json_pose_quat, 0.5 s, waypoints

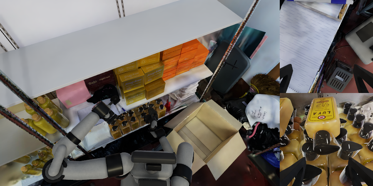R 456 10 240, 87 34 -34, 36 -93 0, 65. L 277 263 551, 28 1 -96, -61 -77 -18, 89. Camera -130 47 1441, 54 3 -84, 5 -100 0
{"right": {"position": [0.456, 0.010, 0.240], "rotation": [0.108, -0.805, -0.151, -0.564], "gripper": 0.065}, "left": {"position": [0.277, 0.263, 0.551], "rotation": [0.051, -0.931, 0.338, -0.132], "gripper": 0.089}}

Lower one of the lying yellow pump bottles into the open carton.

{"right": {"position": [0.512, 0.034, 0.228], "rotation": [0.109, -0.806, -0.153, -0.561]}}
